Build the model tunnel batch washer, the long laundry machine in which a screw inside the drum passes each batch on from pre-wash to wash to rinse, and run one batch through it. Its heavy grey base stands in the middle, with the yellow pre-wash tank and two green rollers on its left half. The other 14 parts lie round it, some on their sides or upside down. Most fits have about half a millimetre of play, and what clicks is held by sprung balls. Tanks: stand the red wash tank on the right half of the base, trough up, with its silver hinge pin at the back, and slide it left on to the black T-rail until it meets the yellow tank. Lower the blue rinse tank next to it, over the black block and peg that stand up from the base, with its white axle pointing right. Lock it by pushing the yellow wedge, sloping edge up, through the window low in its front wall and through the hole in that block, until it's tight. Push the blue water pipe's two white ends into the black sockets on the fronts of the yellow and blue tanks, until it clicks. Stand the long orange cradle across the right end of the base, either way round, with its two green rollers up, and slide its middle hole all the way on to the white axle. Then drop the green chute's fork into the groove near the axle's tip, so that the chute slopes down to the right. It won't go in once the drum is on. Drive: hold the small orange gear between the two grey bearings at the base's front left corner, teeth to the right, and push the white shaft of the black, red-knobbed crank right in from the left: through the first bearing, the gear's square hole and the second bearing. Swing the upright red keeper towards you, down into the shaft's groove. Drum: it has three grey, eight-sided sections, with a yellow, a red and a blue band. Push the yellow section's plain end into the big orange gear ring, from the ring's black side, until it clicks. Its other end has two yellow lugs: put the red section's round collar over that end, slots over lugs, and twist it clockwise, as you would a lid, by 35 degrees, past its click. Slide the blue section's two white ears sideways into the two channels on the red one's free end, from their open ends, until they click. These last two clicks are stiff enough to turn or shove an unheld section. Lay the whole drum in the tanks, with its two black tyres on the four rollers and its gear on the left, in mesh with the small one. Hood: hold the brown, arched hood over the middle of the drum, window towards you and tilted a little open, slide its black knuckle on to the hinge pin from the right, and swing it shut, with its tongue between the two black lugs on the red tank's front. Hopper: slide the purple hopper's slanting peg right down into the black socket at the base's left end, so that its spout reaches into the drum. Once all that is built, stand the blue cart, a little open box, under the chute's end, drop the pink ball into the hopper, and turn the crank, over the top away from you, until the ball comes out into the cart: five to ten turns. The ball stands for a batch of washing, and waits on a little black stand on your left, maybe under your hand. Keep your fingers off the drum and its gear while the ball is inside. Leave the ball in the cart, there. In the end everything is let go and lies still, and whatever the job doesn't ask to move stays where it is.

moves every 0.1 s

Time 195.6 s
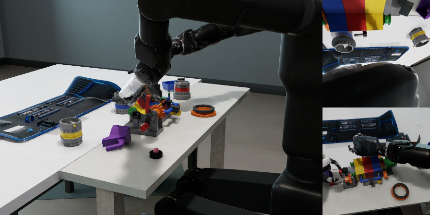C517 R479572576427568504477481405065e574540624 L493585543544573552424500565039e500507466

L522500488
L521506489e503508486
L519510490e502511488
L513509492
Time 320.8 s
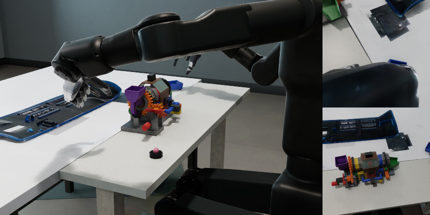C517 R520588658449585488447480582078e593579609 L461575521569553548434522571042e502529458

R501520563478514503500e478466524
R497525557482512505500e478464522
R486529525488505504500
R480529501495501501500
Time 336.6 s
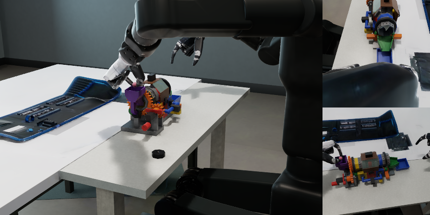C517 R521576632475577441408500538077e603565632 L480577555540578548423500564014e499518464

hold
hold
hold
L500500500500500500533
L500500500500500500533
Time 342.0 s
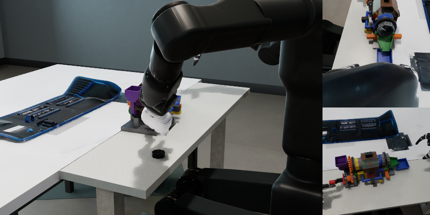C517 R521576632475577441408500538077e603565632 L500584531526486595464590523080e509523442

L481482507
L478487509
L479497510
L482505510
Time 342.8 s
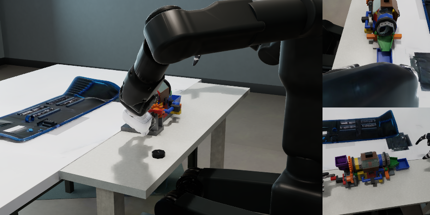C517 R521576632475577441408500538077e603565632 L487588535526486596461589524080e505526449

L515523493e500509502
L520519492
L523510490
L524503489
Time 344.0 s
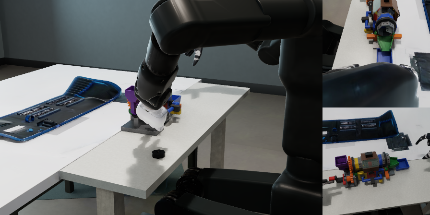C517 R521576632475577441408500538077e603565632 L495582531526487596463590522081e508520444

L479498510
L481504510
L487515507
L492521505
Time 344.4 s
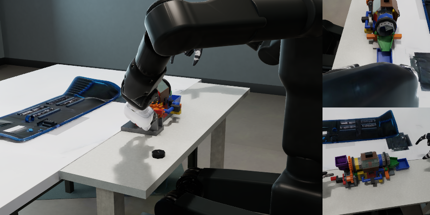C517 R521576632475577441408500538077e603565632 L488583535526486596462589523081e505522448

L501525501
L507526498
L514523494
L519519491
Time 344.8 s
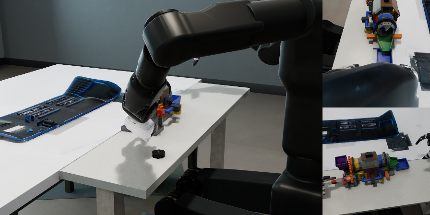C517 R521576632475577441408500538077e603565632 L489591534526486596461589524081e505527450

L523510489
L525504488
L521493489
L516486490
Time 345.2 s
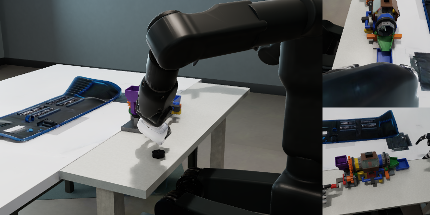C517 R521576632475577441408500538077e603565632 L498592532526486595463590524081e507527446

L508479494
L503476497
L494475501
L487476503
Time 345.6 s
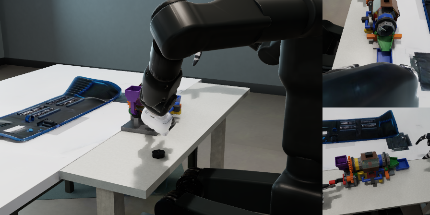C517 R521576632475577441408500538077e603565632 L500584531526486595464590523081e508522443

L481482507
L478488509
L479497510
L482504511
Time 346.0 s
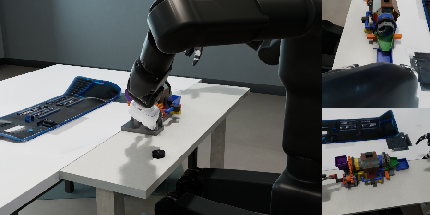C517 R521576632475577441408500538077e603565632 L491582533525487596462590522081e507520446

L488515508
L492521505
L500525501
L506526497
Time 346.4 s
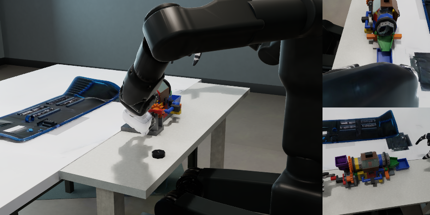C517 R521576632475577441408500538077e603565632 L487588535526486596461589524081e505525450

L515523493
L520519491
L523511490
L524504488
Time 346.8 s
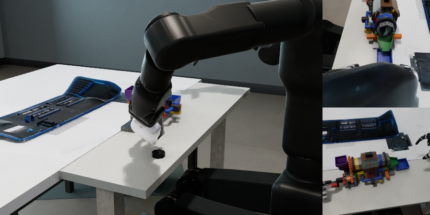C517 R521576632475577441408500538077e603565632 L493593534527485595462589525081e505529449

L520494489
L516486490
L509479494
L503476496
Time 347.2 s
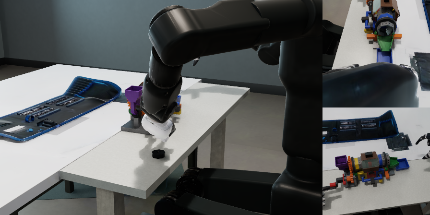C517 R521576632475577441408500538077e603565632 L500588530526486595464590523081e508524444

L493475501
L487476504
L482482507
L479488509
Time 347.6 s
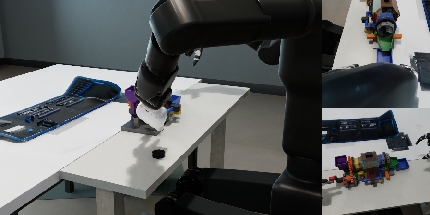C517 R521576632475577441408500538077e603565632 L496582531526487596463590522081e508520444

L479498509
L481504511
L487515507
L492521505
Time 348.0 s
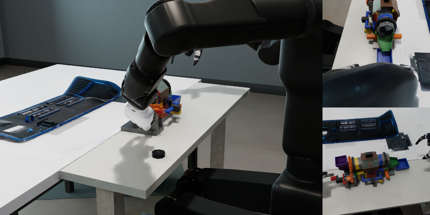C517 R521576632475577441408500538077e603565632 L488584535526486596462589523081e505522448

L498516502
L501509500
L502502499
hold
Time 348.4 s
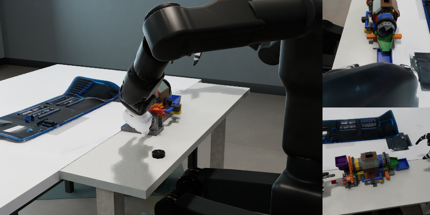C517 R521576632475577441408500538077e603565632 L487586535526486596462590523081e505524450

hold
L502500499
hold
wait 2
L503509499
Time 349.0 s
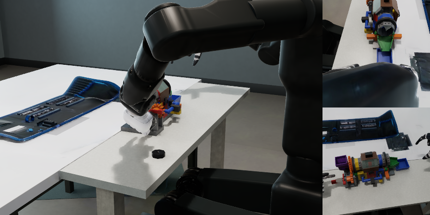C517 R521576632475577441408500538077e603565632 L488587535526486595462589524081e505525450

L505518498
L512521495
L518518493
L522510491
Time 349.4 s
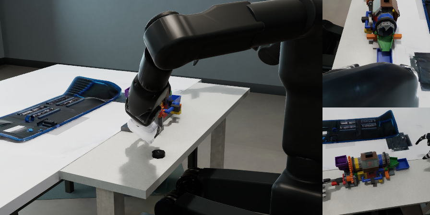C517 R521576632475577441408500538077e603565632 L492592534527485595462589525081e505528449

L523504489
L519494490
L514486491
L507479495
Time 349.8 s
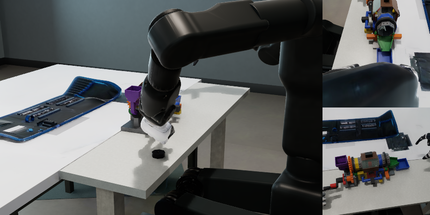C517 R521576632475577441408500538077e603565632 L500591531527485595464590524081e507527445

L501475498
L492475502
L485476504
L480482508
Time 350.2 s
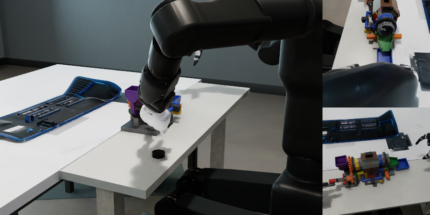C517 R521576632475577441408500538077e603565632 L498583531527486595464590523081e508521443

L477487510
L478498510
L480506511
L486515508
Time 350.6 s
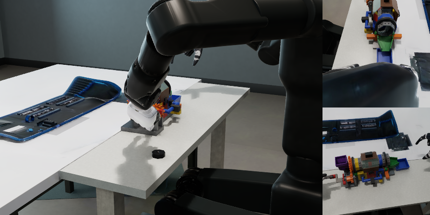C517 R521576632475577441408500538077e603565632 L489583534526486596462589523081e506522447

L490520506
L499524502
L505525500
L513522495
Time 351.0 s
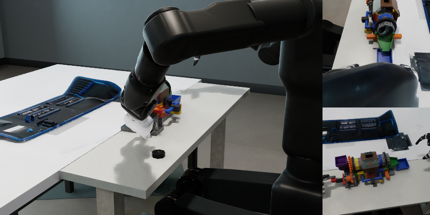C517 R521576632475577441408500538077e603565632 L488590535526486595462589524081e505526450

L518518492
L522510490
L523504490
L518494490
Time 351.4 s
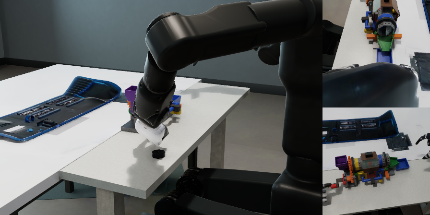C517 R521576632475577441408500538078e603565632 L497592532527485595463589525081e506528447

L514486492
L507479495
L501475498
L492475502
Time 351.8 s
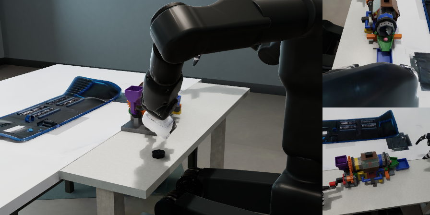C517 R521576632475577441408500538078e603565632 L501586530527486595464590524081e508523443

L485476504
L480482508
L477487510
L478498510
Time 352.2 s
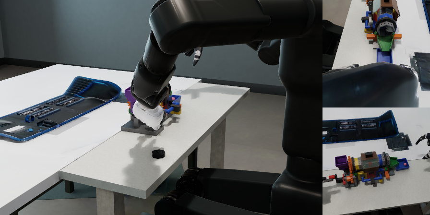C517 R521576632475577441408500538078e603565632 L493581532526487596463590523081e507520444

L480506511
L486515508
L490520506
L499524502
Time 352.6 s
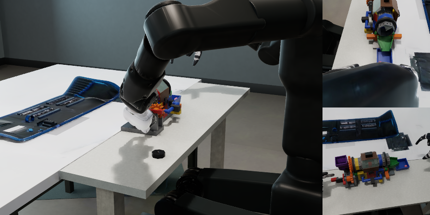C517 R521576632475577441408500538078e603565632 L487586535526486595462589524081e505524449

L505526499
L513522495
L518518493
L522510491
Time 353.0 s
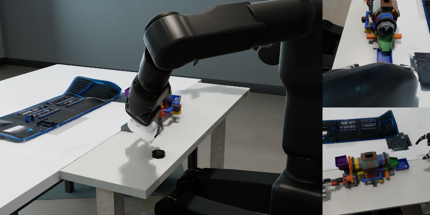C517 R521576632475577441408500538078e603565632 L492592534527485595462589525081e505528449

L523504489
L518493490
L514486491
L507479495
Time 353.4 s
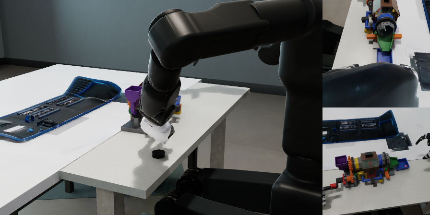C517 R521576632475577441408500538078e603565632 L500591531527485595464590524081e507527445

L501475498
L491475502
L485476504
L480482508
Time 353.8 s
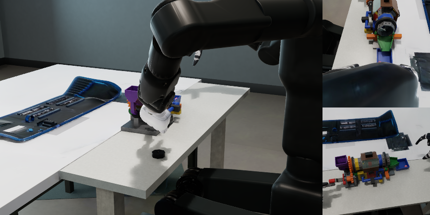C517 R521576632475577441408500538078e603565632 L498583531527486595464590523081e508521443

L477487510
L478498510
L481506511
L486515508
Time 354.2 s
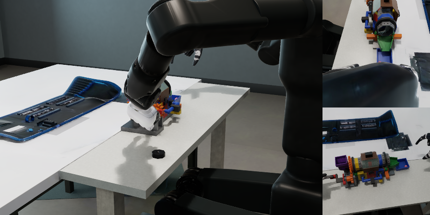C517 R521576632475577441408500538078e603565632 L489582534526486596462589523081e506521447

L491520506
L496515503e494507512
L500508502e497501507
hold
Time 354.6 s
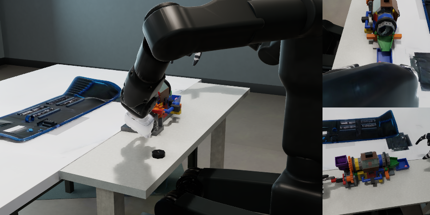C517 R521576632475577441408500538078e603565632 L488588534526487596463590523081e504524450

L498497502
L498497502
L498498502
hold
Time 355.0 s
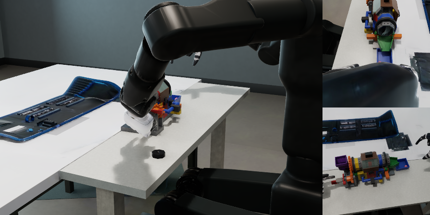C517 R521576632475577441408500538078e603565632 L488588534526486596463590523081e504524450

hold
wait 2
L494500485
L489500469
L474488468499497509500
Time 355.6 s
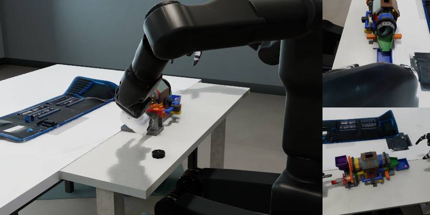C517 R521576632475577441408500538078e603565632 L486585532528484595463589526081e505523449

L463475474499494518500
L462461494503496525500
L462453509505499528500
L466452521506500527500
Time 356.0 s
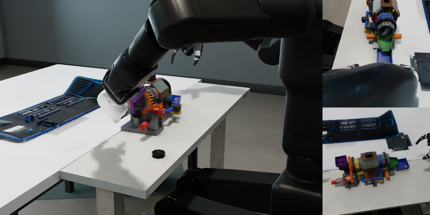C517 R521576632475577441408500538078e603565632 L471571528527490596434570526081e507517445

L469454527506500527500
L475458529506500524500
L478461528507500521500
L487478517504500512500
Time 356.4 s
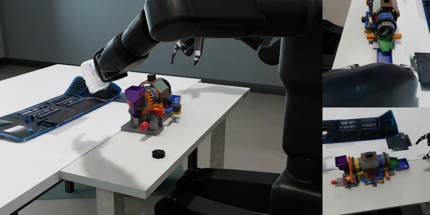C517 R521576632475577441408500538078e603565632 L461555538530491595416544531081e505516449

L495493506501500503500
hold
hold
L500502499
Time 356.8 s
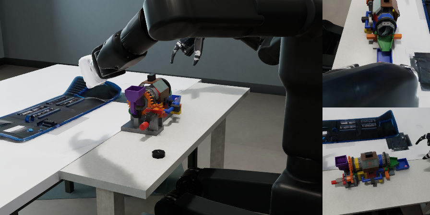C517 R521576632475577441408500538078e603565632 L460554539530490595415542531081e504515450

L500502499
L501502499
hold
hold
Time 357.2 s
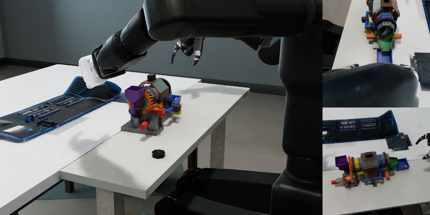C517 R521576632475577441408500538078e603565632 L460554539530491595415542531081e504515450

hold
hold
hold
hold
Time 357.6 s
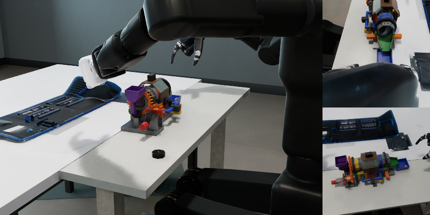C517 R521576632475577441408500538078e603565632 L460554539530491595415542531081e504515450

hold
hold
hold
hold
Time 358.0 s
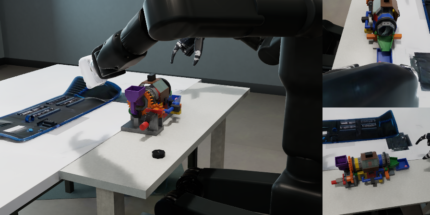C517 R521576632475577441408500538078e603565632 L460554539530491595415542531081e504515450

done
